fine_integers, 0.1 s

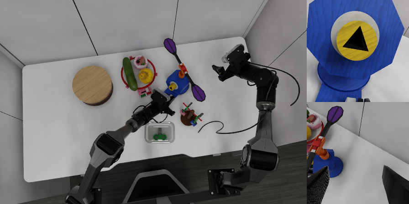R 455 -320 317, 65 37 -67, 55 -83 7, 69. L 410 -136 36, 46 -75 -47, -78 -59 18, 0. Camera 65 2 1257, 27 -3 -96, -13 -99 0
45526,-32026,31716,-25947,-8237,-11901,6859,40958,-13584,3595,20947,-9042,11130,0

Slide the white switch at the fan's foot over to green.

45517,-32016,31731,-25933,-8250,-11898,6952,41734,-12660,2717,21138,-9174,10951,0
